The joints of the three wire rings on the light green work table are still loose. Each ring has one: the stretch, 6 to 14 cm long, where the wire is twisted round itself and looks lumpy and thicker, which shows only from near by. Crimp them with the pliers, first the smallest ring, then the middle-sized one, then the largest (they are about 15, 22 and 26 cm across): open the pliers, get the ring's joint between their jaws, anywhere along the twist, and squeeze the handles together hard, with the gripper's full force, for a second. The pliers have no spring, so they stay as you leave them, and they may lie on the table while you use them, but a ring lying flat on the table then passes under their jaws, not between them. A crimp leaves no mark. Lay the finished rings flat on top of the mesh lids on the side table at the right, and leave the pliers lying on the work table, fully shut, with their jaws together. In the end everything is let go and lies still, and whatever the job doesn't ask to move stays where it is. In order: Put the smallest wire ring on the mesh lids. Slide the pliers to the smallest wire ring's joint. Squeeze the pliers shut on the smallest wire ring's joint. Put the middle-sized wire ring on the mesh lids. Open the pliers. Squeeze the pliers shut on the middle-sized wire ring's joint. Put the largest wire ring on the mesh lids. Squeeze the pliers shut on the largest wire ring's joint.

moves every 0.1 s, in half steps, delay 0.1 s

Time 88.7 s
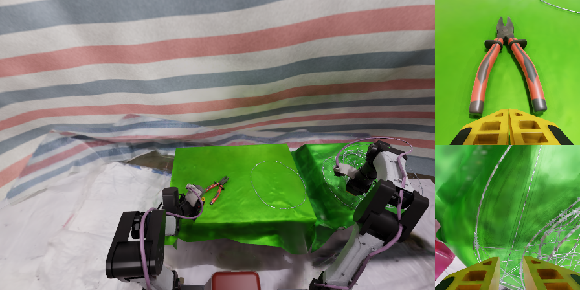C546 R642679357508599507568489572018 L486690355559550563574499432000

R419472497510470491500
R427464505512472491500
R426466508515472492500
R424474502513472493500
R414478494511470493500
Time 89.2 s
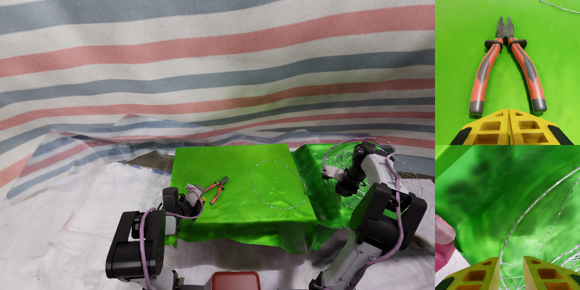C546 R628678355508599510556487582018 L486690355559550563574499432000

R426478499511474493500
R427476503513472495500
R425478506515472494500
R413482504513470495500
R425480506511474495500
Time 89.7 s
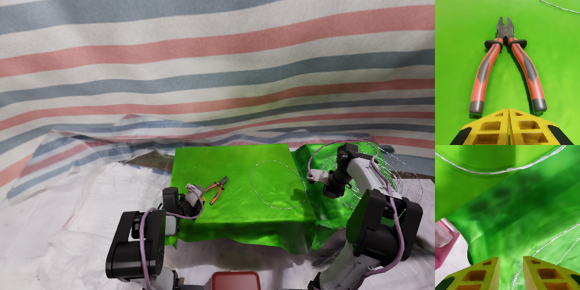C546 R613677354507599514542485590018 L486690355559550563574499432000

R426482508512474497500
R426486508512474497500
R413490504512470497500
R427488503512476497500
R431496502510476498500 L501502506502500501500
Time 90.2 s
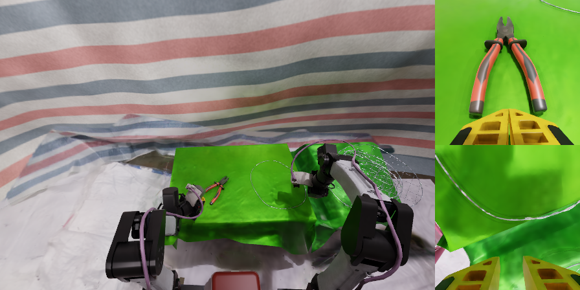C546 R597678355505598517525483595018 L486690355559550563574499432000

R432508498506476499500 L502504510504498501500
R419518495504472499500 L504504516506498501500
R435510495504478499500 L505506513
R448516490502480500500 L509518510
R460520487500484500500 L513522509
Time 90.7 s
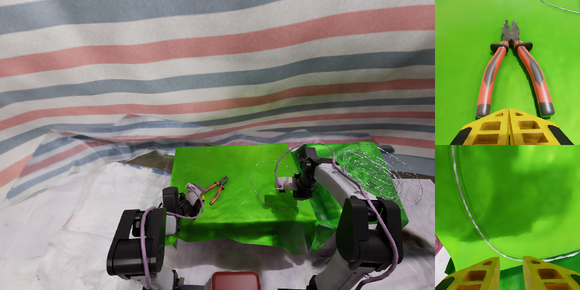C546 R583682355502599516511484598018 L485690357557549566575502433000

R461526483496484499500 L514526509498500499500
R461526483496484499500 L516522508
R466524486496486499500 L514518509
R476524485496490499500 L512514507
R480524484496492499500 L511514504
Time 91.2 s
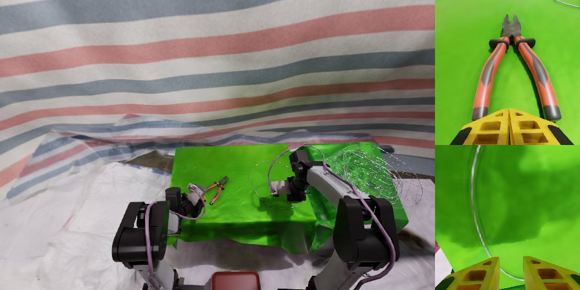C546 R577686353501599514503486599018 L486693358557549566575502434000

R484520483496492499500 L511514504
R484520483496492499500 L513514501496502499500
R484520483496492499500 L513516501
R483520481494492499500 L512516499
R485520481496492499500 L513522495493502498500
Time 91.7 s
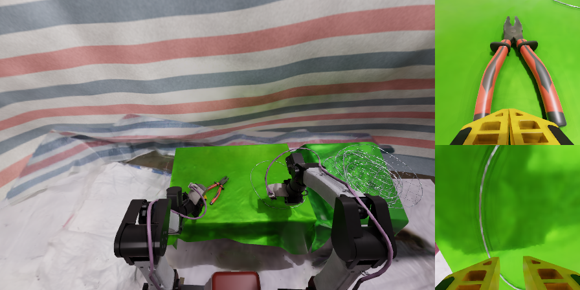C546 R575688352500599512501488599018 L487693360557549566575503434000

R488516484496494499500 L511522493493502498500
R490512486498494499500 L511518493494502499500
R491506490 L509512496
R493506489 L509512496
R493506489 L509512496
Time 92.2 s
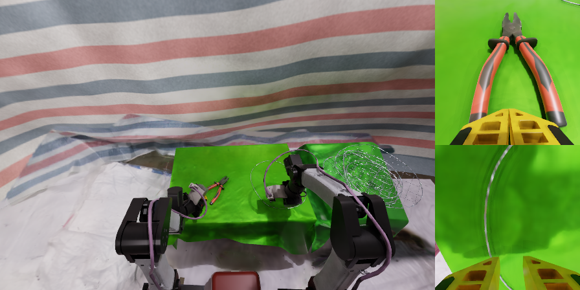C546 R574690351500599511499489599018 L487694359557549566575502434000

R493506489 L507512494
R496502491 L503510497
L501506498
R500496500 L502502500
R500494502
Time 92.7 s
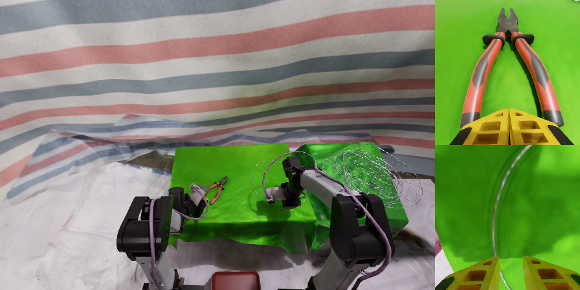C546 R573691349500600509497491600018 L488696359558551564574500433000

R500494502
R500494502
R502494501
R502494501
R502494501
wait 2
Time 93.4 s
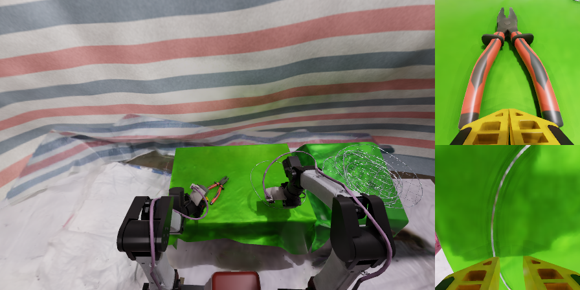C546 R573691349500599510497490599018 L488696359558551564574500433000

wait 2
R499508496496502501500
R498518490494502501500
R497526486490502500500
R496534484488502501500
R496536484488502501500
R496542482485502499500
R496542482485502499500
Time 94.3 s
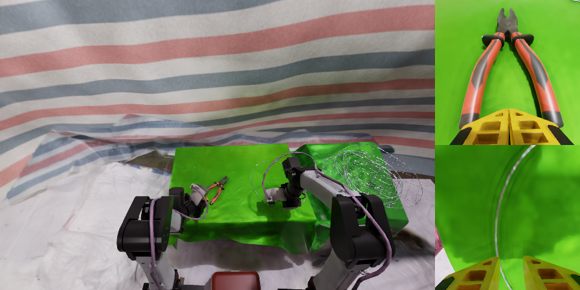C546 R573692348501600508497492600018 L488696359558551564574500433000

R495534487488502501500
R497534488488502501500
R497534488488504501500
R497536488488504501500
R497530488490502500500
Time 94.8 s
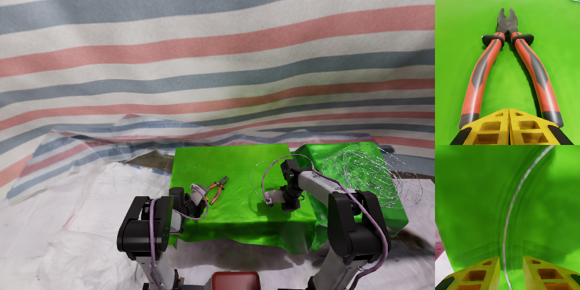C546 R573695347501600504497496600018 L488696359558551564574500433000

R498524490492502500500
R498522490492504500500
R498522492492504500500
R498522492492504500500
R498518492494502501500
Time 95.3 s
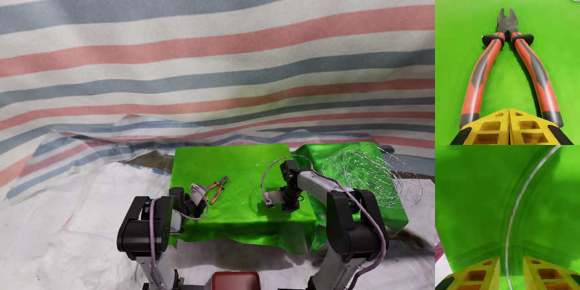C546 R573697346501600502497498600018 L488696359558551564574500433000

R499510496
R499506496
R499506496
R499506496
R499506496
R500506498
R499506496
R499506496
R499506496
R499506496
R499506496
R499506496498502500482 L500500500500500500516
R499506496498502500482 L500500500500500500516
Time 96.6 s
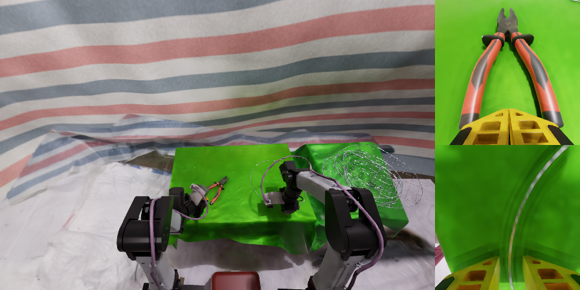C546 R573698346501600501498499600011 L488696359558551564574500433002

R498506500500500500495 L500498500500500500527
R498506500 L500498500500500500516
R499496502502500501500 L500498500500500500519
R498486507506500501500 L500496500500500500511
R494464520517504504498 L500496500500500500505
